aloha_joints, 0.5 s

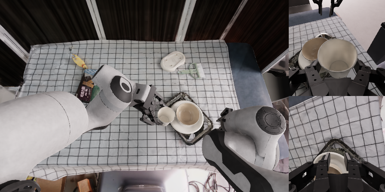R joints -6 -10 -5 -159 -3 161 48, 423 -332 153, 20 -5 -98, -96 20 -21, 30. L joints -2 19 -20 -125 -60 126 87, 456 -87 164, -24 -74 -63, -95 32 0, 66. Camera 236 -17 873, 40 1 -92, 4 -100 0
[-0.030, 0.326, -0.354, -2.180, -1.040, 2.196, 1.516, 0.77, -0.109, -0.178, -0.091, -2.783, -0.058, 2.810, 0.844, 0.36]

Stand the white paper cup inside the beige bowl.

[-0.058, 0.345, -0.360, -2.154, -1.046, 2.239, 1.474, 0.78, -0.109, -0.178, -0.091, -2.783, -0.058, 2.810, 0.844, 0.35]
